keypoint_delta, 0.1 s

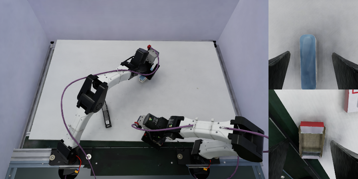R 114 927 258, -30 94 15, 47 1 88, 76. L 88 893 661, 54 62 57, 73 0 -69, 75. Camera 946, 0 86 51, 100 0 0

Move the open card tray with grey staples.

R501499501496501498502500505 L495509498500505498491505502
